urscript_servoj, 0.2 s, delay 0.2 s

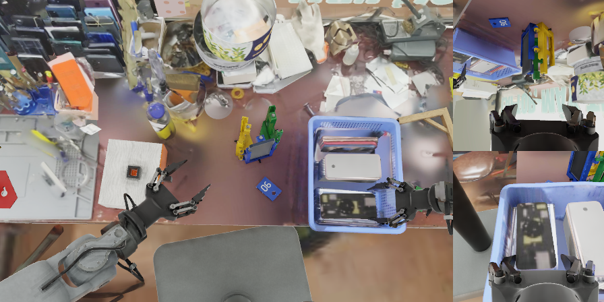R joints -1 -9 -78 95 35 21 -47, 255 -387 80, 13 61 -78, 98 -22 0, 78. L joints -15 -13 86 -131 122 5 6, 373 43 279, 52 -77 -38, 83 56 0, 76. Camera 177 11 1228, 24 -4 -97, -18 -98 0
servoj([-0.0228, -0.1558, -1.3538, 1.6525, 0.6141, 0.3746, -0.8143]) # right
rq_move(33) # right
servoj([-0.2562, -0.2320, 1.5008, -2.2889, 2.1272, 0.0853, 0.1119]) # left
rq_move(37) # left

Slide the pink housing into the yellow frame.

servoj([-0.0315, -0.1403, -1.3711, 1.6250, 0.6141, 0.4128, -0.8125]) # right
rq_move(36) # right
